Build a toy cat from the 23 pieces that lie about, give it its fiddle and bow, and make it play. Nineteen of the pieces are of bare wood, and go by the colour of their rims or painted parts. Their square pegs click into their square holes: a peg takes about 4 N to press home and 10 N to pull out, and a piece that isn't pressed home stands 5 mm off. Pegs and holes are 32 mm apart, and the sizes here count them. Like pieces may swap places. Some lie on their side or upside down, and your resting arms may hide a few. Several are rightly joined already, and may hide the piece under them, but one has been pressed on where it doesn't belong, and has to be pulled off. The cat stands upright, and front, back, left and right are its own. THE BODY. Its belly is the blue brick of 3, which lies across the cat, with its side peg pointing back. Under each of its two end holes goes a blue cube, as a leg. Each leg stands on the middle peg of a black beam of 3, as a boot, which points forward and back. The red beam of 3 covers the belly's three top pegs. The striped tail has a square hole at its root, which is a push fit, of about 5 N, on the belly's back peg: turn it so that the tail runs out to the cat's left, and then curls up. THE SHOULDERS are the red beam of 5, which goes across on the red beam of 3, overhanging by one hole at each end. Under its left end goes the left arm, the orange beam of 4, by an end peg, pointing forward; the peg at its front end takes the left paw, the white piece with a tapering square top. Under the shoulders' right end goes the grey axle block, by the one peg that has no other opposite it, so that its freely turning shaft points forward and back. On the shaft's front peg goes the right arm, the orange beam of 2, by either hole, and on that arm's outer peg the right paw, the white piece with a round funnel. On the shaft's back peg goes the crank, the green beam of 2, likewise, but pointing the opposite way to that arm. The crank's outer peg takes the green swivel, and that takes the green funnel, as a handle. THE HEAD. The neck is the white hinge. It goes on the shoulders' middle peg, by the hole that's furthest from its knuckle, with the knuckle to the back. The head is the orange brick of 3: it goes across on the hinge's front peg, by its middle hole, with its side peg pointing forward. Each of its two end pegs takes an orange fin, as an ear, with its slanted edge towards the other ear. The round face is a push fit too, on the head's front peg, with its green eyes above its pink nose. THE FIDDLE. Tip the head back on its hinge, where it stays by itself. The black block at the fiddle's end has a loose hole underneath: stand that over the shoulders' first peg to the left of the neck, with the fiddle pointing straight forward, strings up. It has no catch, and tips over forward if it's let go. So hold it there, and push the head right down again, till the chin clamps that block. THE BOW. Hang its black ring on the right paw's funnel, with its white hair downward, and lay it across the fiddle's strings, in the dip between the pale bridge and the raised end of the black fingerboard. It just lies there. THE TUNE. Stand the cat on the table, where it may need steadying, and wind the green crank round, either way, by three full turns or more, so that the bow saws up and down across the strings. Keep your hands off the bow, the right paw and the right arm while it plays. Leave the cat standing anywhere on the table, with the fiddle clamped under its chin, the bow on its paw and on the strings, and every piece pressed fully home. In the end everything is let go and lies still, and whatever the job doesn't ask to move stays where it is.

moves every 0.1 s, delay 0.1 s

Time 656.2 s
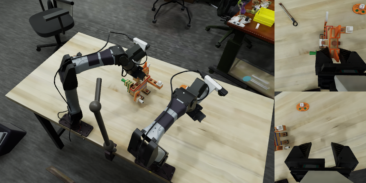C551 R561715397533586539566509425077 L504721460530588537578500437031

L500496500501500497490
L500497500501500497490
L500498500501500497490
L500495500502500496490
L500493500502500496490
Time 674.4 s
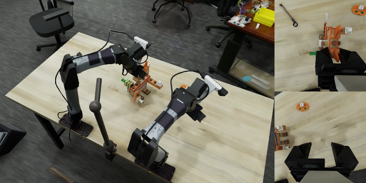C551 R561715397533586539566509425077 L505719461530588537578500437031

L497502498
L498497499502500496490
L498494499502500496490
L497493499502500497490
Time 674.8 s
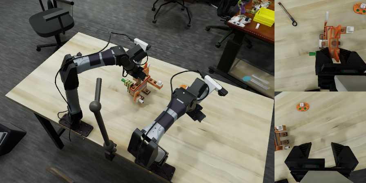C551 R561715397533586539566509425077 L504722461531588537578500437031

L496493498
L496493498
L496493498
L496494498
L496493498
L497493499
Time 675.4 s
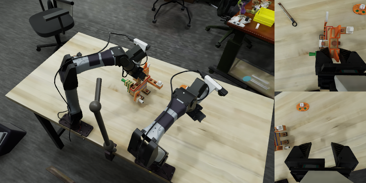C551 R561715397533586539566509425077 L504722460531587538578499437031

L498493499
L498493499
L498493499
L498493499
L498493499
L498494499
L498495499
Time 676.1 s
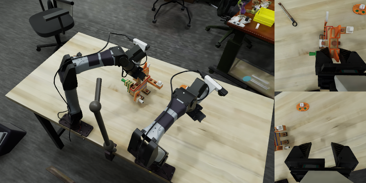C551 R561715397533586539566509425077 L504721460531587538578499437031

L499497500
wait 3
L500501500
L500502500
L500503500
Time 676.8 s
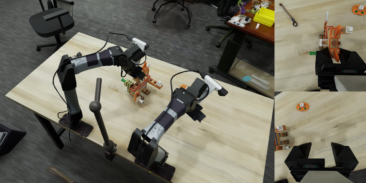C551 R561715397533586539566509425077 L503721460532587538578499437031

L501502501500500500490
L502502502
L502503502500500500490
L502504502500500501490
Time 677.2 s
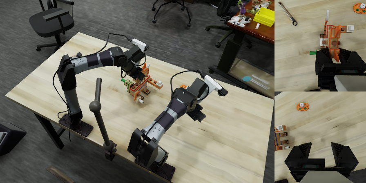C551 R561715397533586539566509425077 L503722460531587538578499437031

L502506501
L502506502
L502506502
L502505502
L502505502
L502505502
L502505502
L502505502
L502505501
L502505501
L501505501
L501505501
L501505501
L501505501
L501505501
L501505501
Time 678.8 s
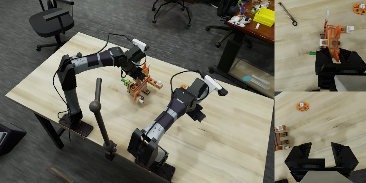C551 R561715397533586539566509425077 L503722460531587538578499437031

L501504500
L501503500
hold
hold
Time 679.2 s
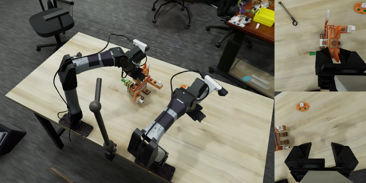C551 R561715397533586539566509425077 L503723460530588538578500437031

hold
L496509496497500503490
L492518493495501506490
L486527488493501509490
L480536484491501512490
L472544478487501516490
L464550473484502521490
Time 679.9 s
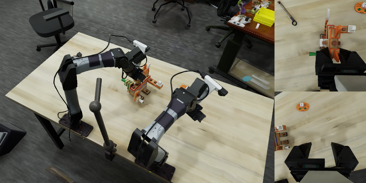C551 R561715397533586539566509425077 L504725460531587538578500437031

L457557468482502525490
L451563464479502529490
L450563465480502529490
L451562465480502529490
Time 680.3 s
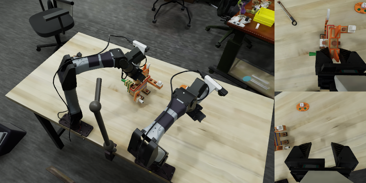C551 R561715397533586539566509425077 L503725460531587538578500437031

L451562465480502528490
L452560466480502528490
L452560466480502528490
L452561466480502528490
L451562465480502529490
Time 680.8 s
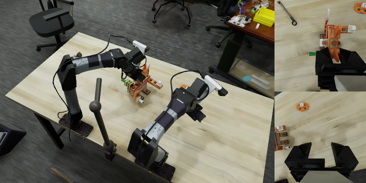C551 R561715397533586539566509425077 L503725460531587538578500437031

L452561465480502529490
L452560466480502528490
L452561466480502529490
L451562465480502529490
L467542477486501520490
L482523488492500511490
L492511495496500505490
L502498501500500499490
L501500500500500500521
L501501500499500500521
L500501500499500500519
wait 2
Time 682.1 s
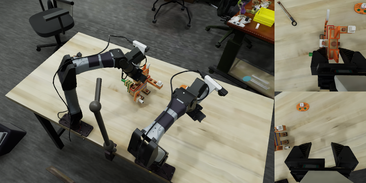C551 R561715397533586539566509425077 L504725460531587538578499437051

hold
L497491496
L495481494
L491460488499502501500
L488443484500504501500
L484443485499516500500
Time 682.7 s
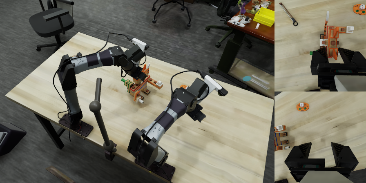C551 R561715397533586539566509425077 L503718460532587538578499437051

L479453485497527501500
L477478490496538500500
L480491497496545496500
L487499498498550491500
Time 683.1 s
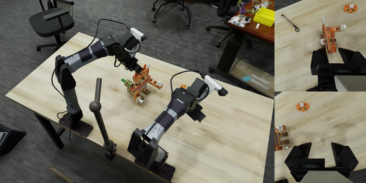C551 R561715397533586539566509425077 L498706461539587530564498423051

L495502495500554487500
L502501493502556482481
L506498493504556477481
L507501496504553474477
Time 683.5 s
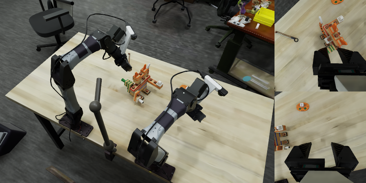C551 R561715397533586539566509425077 L491709466557582506521493402033

L505504496502550473487
L502504497498544472481
L500499498496538471487
L506494493497530474488
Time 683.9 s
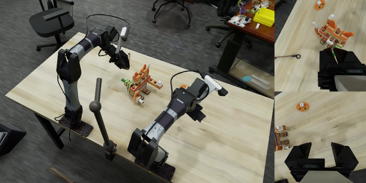C551 R561715397533586539566509425077 L489716472567572483484492402009

L511492486499523477500
L516489478499516482500
L519487477499511486500
L518490479497507489500
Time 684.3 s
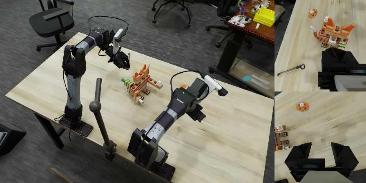C551 R561715397533586539566509425077 L490719473573561470463500407000

L516493481496504492500
L511490485495503493500
L508486487495502493500
L506484488495501494500
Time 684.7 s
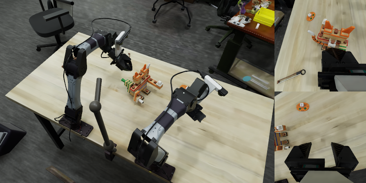C551 R561715397533586539566509425077 L492721471573560468460501408000

L506484488494501494500
L505484487494501494500
L505484487494501495500
L505484487494501495500
L505485487494501495500
L505485487494501495500
L505485487494501495500
L505485487494501495500
L505484487494501495500
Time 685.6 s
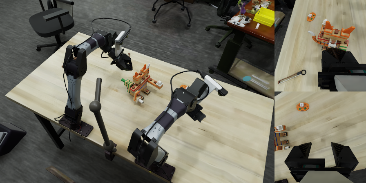C551 R561715397533586539566509425077 L493720471574560469460502408000

L504486488494501495500
L503487490496501496500
L502489492497500497500
L501490493497500497500
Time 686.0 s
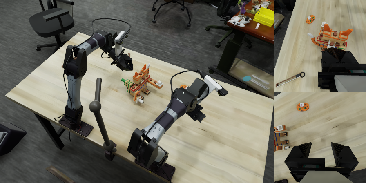C551 R561715397533586539566509425077 L493719470575558467459500409000

L501490493497500497500
L501490493497500497500
L501491493497500498500
L501491493497500498500
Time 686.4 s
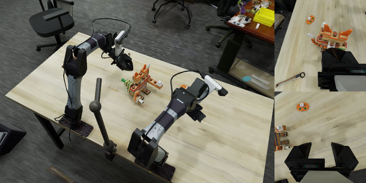C551 R561715397533586539566509425077 L494719469575557466459500409000

L501491494497500498500
L501491494497500498500
L501491494497500498500
L501491494498500498500
L501491494498500498500
L501492494
L500492495
L500492495
L500492495
L500492495
L500492495
L500493495
L500494496
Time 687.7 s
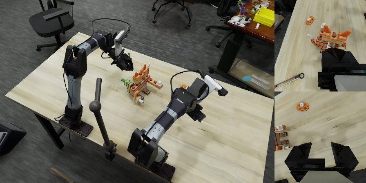C551 R561715397533586539566509425077 L494718469575556466459499409000

L500497497
hold
hold
hold
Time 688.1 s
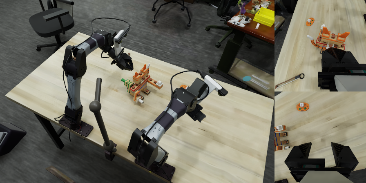C551 R561715397533586539566509425077 L494717468576555466459500409000

hold
L504504496
L507506494
L510507493499500500500
L511506496
L511505499
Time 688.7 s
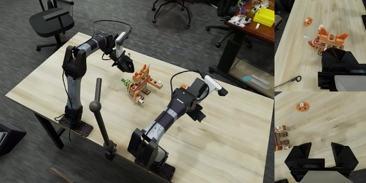C551 R561715397533586539566509425077 L496719465575555463458496409000

L510505500
L510504501
L510504502503499498500
L509504503503499498500
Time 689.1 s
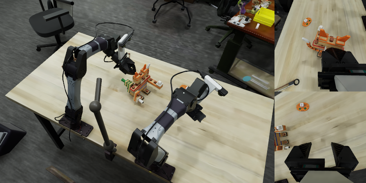C551 R561715397533586539566509425077 L498721463575555463458495409000

L508504503503499499500
L508502503
L507502503
L506502503
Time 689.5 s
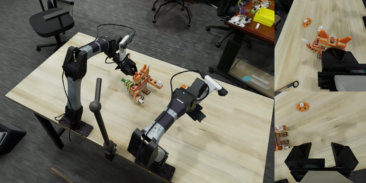C551 R561715397533586539566509425077 L500722462575554463459495409000

L506503503
L505503503
L504502503
L503502503
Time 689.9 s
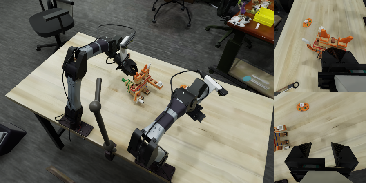C551 R561715397533586539566509425077 L501722462576554464459496409000

L502502503
L502502503
L502502503
L502502503
L502502503
L502502503
L502502502
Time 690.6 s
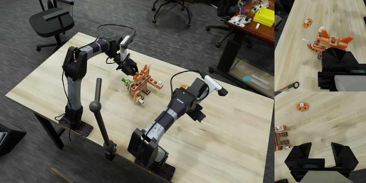C551 R561715397533586539566509425077 L501722462576554464459496409000

L501502502
L500502502
L500502502
L499502502
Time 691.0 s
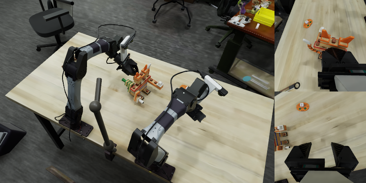C551 R561715397533586539566509425077 L502722463576554464459498409000

L499502502
L500502501
L499502502
L499502501
L499502501
L499502502
L499502501
L499502501
L499502501
L499502501
L499502501
R502503506500495500500 L499502501
R504506513499490501500 L499502501
R508513526499481501500 L499502501
R511516538499472501500
R514516551502463499500
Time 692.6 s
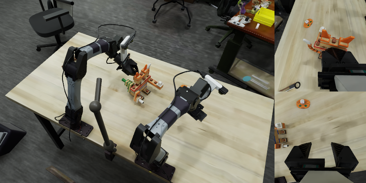C551 R562720400527589538572508431077 L502722463576555465459498409000

R515514559505456498500
R516513564509453497500
R515513566512451496500
R514513566515450496495
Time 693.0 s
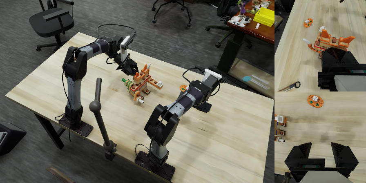C551 R569728415507590544592510463077 L502722463576555465459498409000

R512513565517450496495
R512514565519451497494
R511516565520451498494
R509518564521455498494
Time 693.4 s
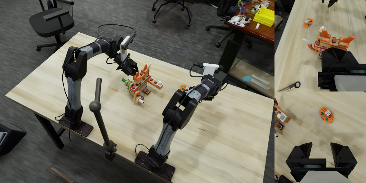C551 R578737434487584553599509509070 L502722463576555465459498409000

R505519560520458500494
R498517550517465501494
R496514543514471503495
R488511531510478504500
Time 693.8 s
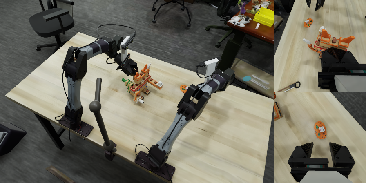C551 R589745453472576559589498545062 L502723463576555465459498409000

R485509524507483506500
R480510514504487507500
R480510509502490507500
R479511504500493508500
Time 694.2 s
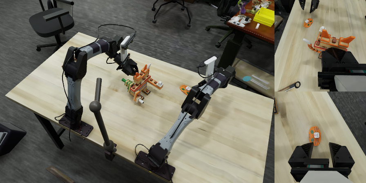C551 R591749463464571560581491559061 L502723463576555465459498409000

R480510503500494507500
R482507502500496507500
R484505501500497507500
R485505500500497507500
